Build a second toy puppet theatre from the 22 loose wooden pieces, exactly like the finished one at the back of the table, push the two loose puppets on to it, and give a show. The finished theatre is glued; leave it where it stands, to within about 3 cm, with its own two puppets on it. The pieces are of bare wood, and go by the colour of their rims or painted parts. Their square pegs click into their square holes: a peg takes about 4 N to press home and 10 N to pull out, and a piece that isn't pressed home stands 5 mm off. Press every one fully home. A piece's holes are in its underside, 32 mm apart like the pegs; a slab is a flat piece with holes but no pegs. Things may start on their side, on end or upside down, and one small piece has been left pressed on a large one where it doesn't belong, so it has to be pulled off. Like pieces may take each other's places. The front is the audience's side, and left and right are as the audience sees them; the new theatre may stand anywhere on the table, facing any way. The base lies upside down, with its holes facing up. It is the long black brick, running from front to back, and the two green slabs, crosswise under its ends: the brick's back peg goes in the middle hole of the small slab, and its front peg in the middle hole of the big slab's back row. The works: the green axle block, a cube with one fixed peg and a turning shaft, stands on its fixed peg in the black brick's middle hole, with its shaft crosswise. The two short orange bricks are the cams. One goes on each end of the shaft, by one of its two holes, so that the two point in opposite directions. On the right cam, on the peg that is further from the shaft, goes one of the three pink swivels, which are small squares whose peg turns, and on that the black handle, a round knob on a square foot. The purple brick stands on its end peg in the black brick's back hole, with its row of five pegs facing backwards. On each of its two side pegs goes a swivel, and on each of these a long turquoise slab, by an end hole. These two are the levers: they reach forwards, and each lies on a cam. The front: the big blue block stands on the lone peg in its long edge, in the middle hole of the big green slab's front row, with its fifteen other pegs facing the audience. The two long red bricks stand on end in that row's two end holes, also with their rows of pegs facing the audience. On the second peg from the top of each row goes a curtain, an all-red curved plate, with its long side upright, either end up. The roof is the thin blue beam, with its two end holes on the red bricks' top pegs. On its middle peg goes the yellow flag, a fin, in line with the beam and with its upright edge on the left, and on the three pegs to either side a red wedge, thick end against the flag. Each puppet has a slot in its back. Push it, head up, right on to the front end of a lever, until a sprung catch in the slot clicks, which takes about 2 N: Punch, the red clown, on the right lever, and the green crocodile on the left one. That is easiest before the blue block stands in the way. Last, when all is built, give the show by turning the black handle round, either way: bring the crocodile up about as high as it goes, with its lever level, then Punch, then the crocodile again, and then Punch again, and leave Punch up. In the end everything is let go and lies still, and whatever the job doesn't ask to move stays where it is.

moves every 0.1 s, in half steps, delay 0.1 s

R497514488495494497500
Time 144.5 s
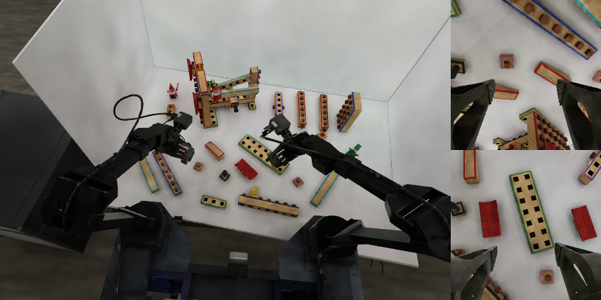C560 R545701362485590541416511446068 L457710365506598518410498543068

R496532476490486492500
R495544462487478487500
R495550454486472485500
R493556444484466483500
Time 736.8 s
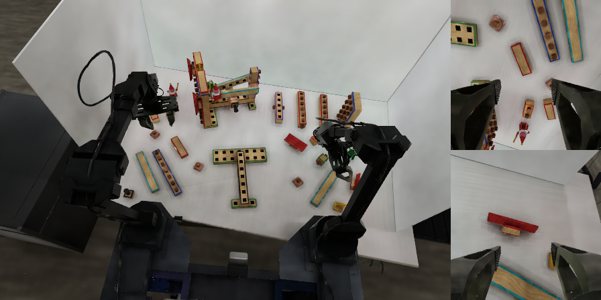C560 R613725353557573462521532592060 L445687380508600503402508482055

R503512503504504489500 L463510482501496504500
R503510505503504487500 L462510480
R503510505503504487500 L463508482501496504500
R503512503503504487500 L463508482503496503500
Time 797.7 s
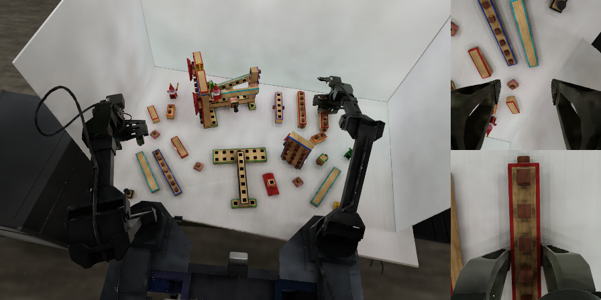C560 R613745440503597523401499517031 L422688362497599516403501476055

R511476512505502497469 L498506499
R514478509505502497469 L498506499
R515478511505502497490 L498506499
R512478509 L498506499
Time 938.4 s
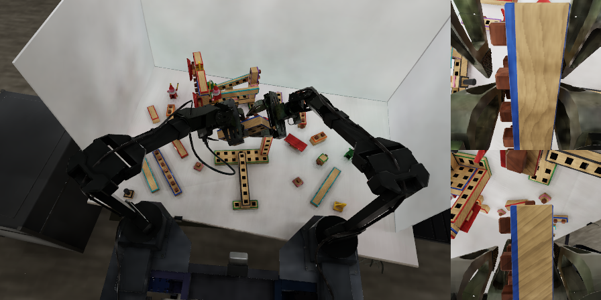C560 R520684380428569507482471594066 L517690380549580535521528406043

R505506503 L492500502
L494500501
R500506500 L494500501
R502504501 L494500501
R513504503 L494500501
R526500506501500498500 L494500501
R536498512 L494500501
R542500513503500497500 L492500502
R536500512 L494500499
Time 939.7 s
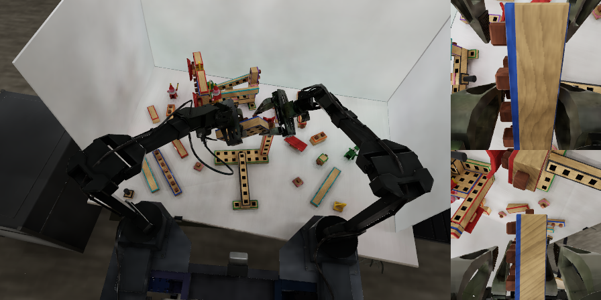C560 R527682380429570508480468593066 L515691380546582535520529406043

R534486513511496493500 L482490527504500507490
R533488511509496494500 L477494526502500508490
R533492509509494494500 L475492526502500510490
R532490507510494491500 L471494525503500512490
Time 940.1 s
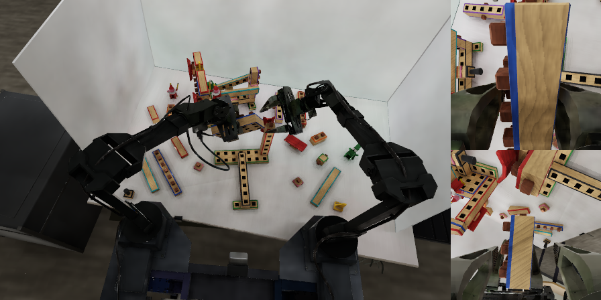C560 R532680381430571510476464590066 L511690383542584536518531407043

R533490509510496491500 L471494525503502514490
R533490509508496492500 L470490530505502511490
R533492509509496494500 L468492530505502511490
R531494511509496494500 L471494525504500509490
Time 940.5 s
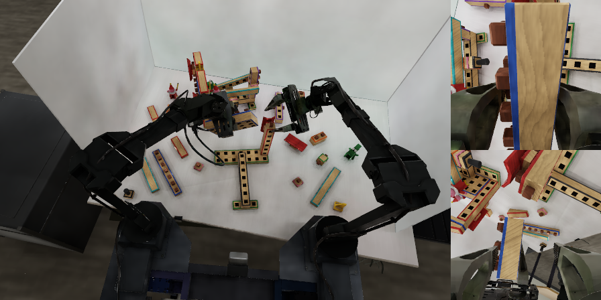C560 R536678380432573511472461587066 L506690387536586536514533407043

R530492507508496492500 L474492522503500512490
R534492506508496490500 L474490522503500512490
R538492504508494490500 L469488526503500512490
R540490505508496492500 L467488526503500512490
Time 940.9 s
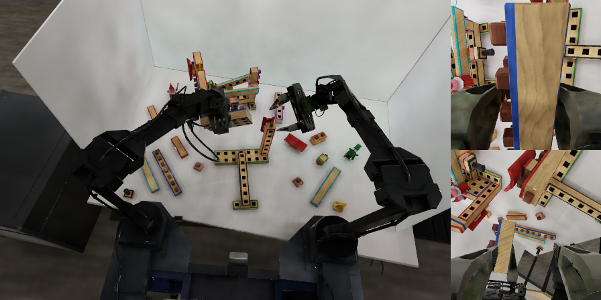C560 R540676380435575512468458585066 L502689389530588537512535407043

R540490505508496492500 L465490527503500512490
R540492505510496489500 L467490526503500512490
R541490507510494489500 L467490524503498512490
R532492507508496492500 L472490521502500510490
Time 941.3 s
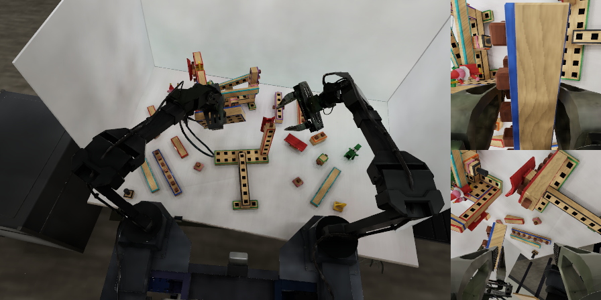C560 R545674379437577514463455582066 L496689392524590537509536407043

R536492504506496490500 L480496519500500508490
R538492504508496490500 L484502520498500511490
R539490501508496490500 L486502520498498511490
R541490501507496488500 L484504518496498511490
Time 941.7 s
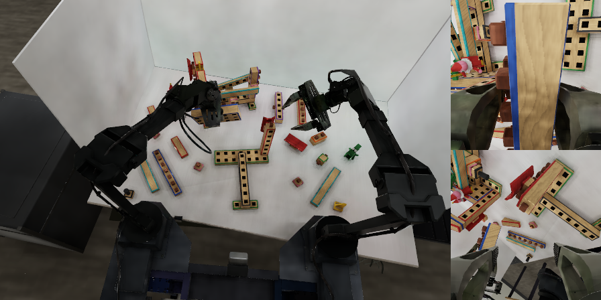C560 R550672378440579515459454579066 L493689395518591536507535407043

R541490501507496488500 L484502520496498509490
R542490503507496488500 L484502520496498509490
R543492500506496488500 L482502521496498509490
R536494504506496490500 L485502516498498509490
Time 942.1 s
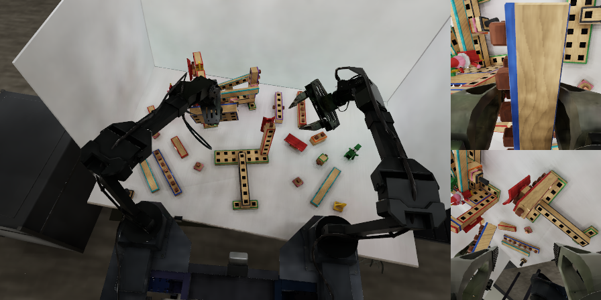C560 R555670377444581516454453575066 L491690397513594533506532406043

R535494502504496491500 L497506513497500505490
R539494499506496488500 L506514507493500504490
R541492499506498488500 L514516507491500504490
R542492496506496488500 L516516507493500504490
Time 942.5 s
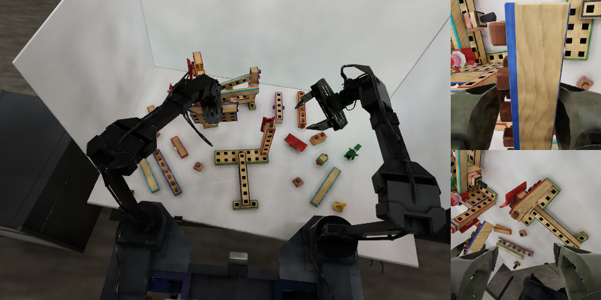C560 R560668376447583517449453573066 L491693398510595529505529404043

R542492496504496489500 L519518504493500504490
R543490498506496488500 L525520500490500502490
R543490498506498488500 L525518500491500504490
R537494500504498491500 L520514499493500504490
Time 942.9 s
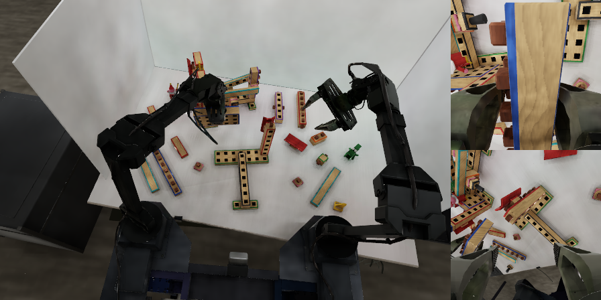C560 R565666374452586518445454570066 L493697398507597523504523403043

R536496498504498491500 L520514497494500501490
R538494495504498489500 L524512496494500499490
R540492495504498489500 L526514496
R542492494503498487500 L527516494494500499490
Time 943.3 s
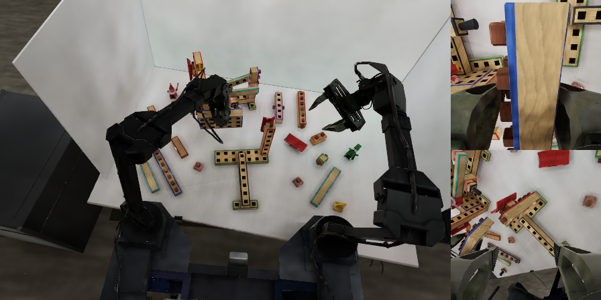C560 R570665372455587519441455567066 L496701398506598519504518402043

R540492495503498487500 L530514495494500499490
R541492492501498487500 L528516496494498499490
R541490492504498489500 L528514496494498499490
R538494495502498489500 L523510495
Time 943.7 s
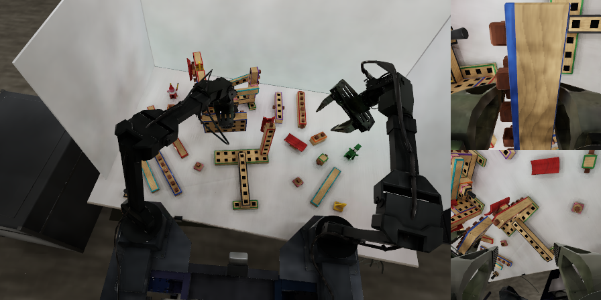C560 R575663369460590520437458565066 L501705396505599514505514401043

R538494495502500489500 L521514491494500499490
R537496491499498488500 L523514495494500499490
R539494491501498487500 L525516492494500499490
R538494489501498487500 L525516492494500499490
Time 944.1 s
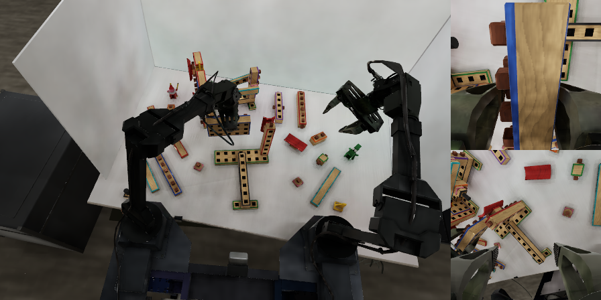C560 R579661367465591520434460563066 L504709395505599510505510401043

R540492489501500487500 L524516488492500500490
R540492489499500488500 L524514490494498499490
R540494489500498490500 L524514490494498501490
R537496491500500490500 L522510491
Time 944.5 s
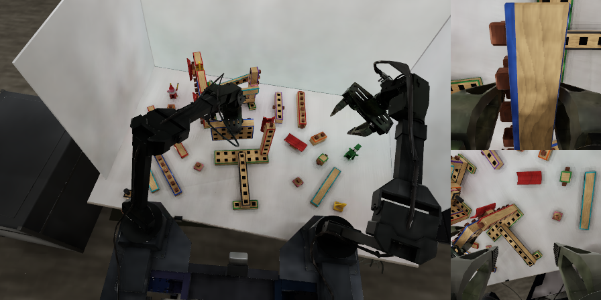C560 R584660363470593521430464562066 L507713393504600505505505400043

R535496492500500490500 L519506494496500499490
R534496488497500488500 L518508496
R538496485497500488500 L516508496496500499490
R541498482497498488500 L515508494
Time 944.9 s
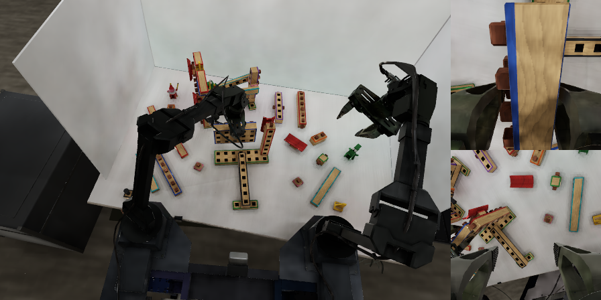C560 R588658360474595520428467561066 L510717392504600502505502400043

R539498483497498488500 L517508494498500500490
R540496485499500488500 L517510492
R540496485499500486500 L519510492496500501490
R536498487497502488500 L515506494
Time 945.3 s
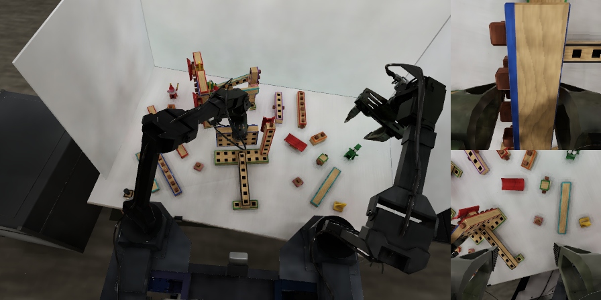C560 R592657356480596520425472559066 L512720391503600500505500400043

R533504484495500489500 L511506495
R535506482495498489500 L506506499
R537508481495498489500 L503510497
R536512477493500489500 L503512495
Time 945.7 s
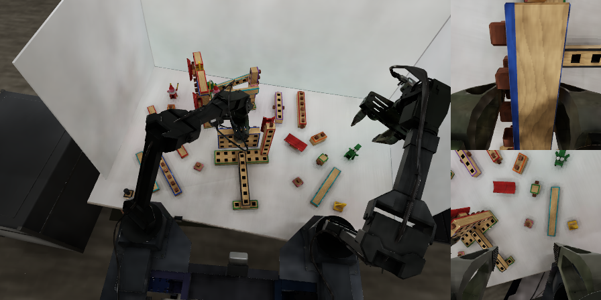C560 R596656353486597520422477558066 L513722390503600499505499400043

R533514476493500489500 L501514496
R535516473491500490500 L502518491
R535514475491500490500 L500518490
R529514483492502492500 L500512490
